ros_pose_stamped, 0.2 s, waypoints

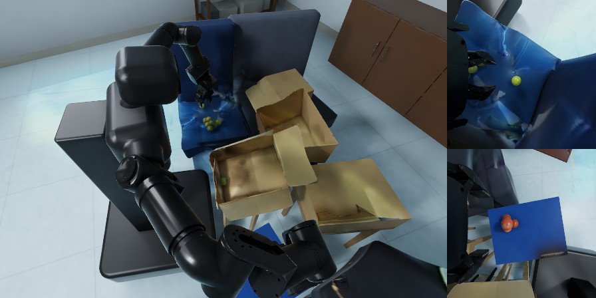R 352 -483 215, 0 0 -100, -3 100 0, 105. L 307 562 87, -5 6 -100, 91 42 -2, 52. Camera 110 -566 1126, 17 57 -80, 96 -28 0
right_pose: {position: {x: 0.3518, y: -0.4834, z: 0.2153}, orientation: {x: 0.013, y: -1.000, z: -0.001, w: 0.002}}
right_gripper: {position: 0.1046}
left_pose: {position: {x: 0.3067, y: 0.5624, z: 0.0870}, orientation: {x: -0.539, y: -0.841, z: -0.013, w: 0.039}}
left_gripper: {position: 0.0523}

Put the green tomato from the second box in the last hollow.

right_pose: {position: {x: 0.3520, y: -0.4834, z: 0.2153}, orientation: {x: 0.013, y: -1.000, z: -0.001, w: 0.002}}
left_pose: {position: {x: 0.3078, y: 0.6057, z: 0.0711}, orientation: {x: -0.495, y: -0.865, z: -0.041, w: 0.067}}
left_gripper: {position: 0.0531}
